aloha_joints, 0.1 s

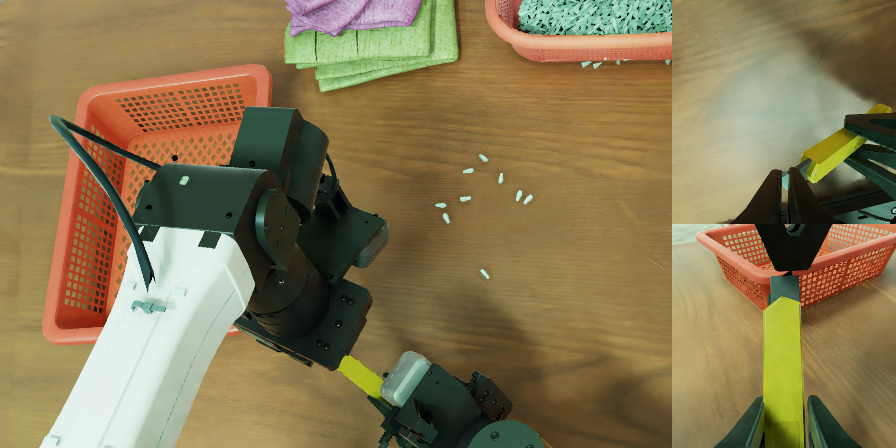R joints 73 116 37 64 10 3, 172 190 79, 46 85 -26, 88 -48 0, 20. L joints -5 76 60 -75 0 17, 201 235 137, -2 0 -100, -36 -93 1, 4. Camera -1 -2 852, 38 30 -88, 14 -95 -27
[-0.091, 1.319, 1.039, -1.310, 0.007, 0.293, 0.04, 1.274, 2.018, 0.639, 1.119, 0.182, 0.047, 0.22]

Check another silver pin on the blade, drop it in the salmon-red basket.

[-0.080, 1.311, 1.048, -1.314, 0.007, 0.178, 0.00, 1.274, 2.018, 0.639, 1.119, 0.182, 0.047, 0.00]
